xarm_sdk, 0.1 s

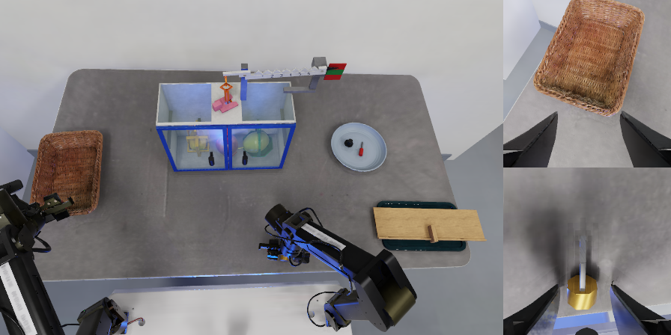R 158 -173 20, -15 0 -99, -14 -99 2, 43. L 254 435 251, 57 26 -78, 42 -91 0, 53. Camera 7 -18 1002, 42 -6 -91, -3 -100 5
right.set_servo_cartesian([157.9, -173.0, 19.8, 178.7, 8.6, -8.1])
right.set_gripper_position(432)
left.set_servo_cartesian([253.6, 434.7, 250.6, 179.7, -38.9, 25.2])
left.set_gripper_position(528)

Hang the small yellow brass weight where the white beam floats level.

right.set_servo_cartesian([158.8, -171.1, 17.7, 179.2, 8.5, -8.1])
right.set_gripper_position(440)
left.set_servo_cartesian([253.6, 434.7, 250.5, 179.8, -39.0, 25.2])
left.set_gripper_position(527)
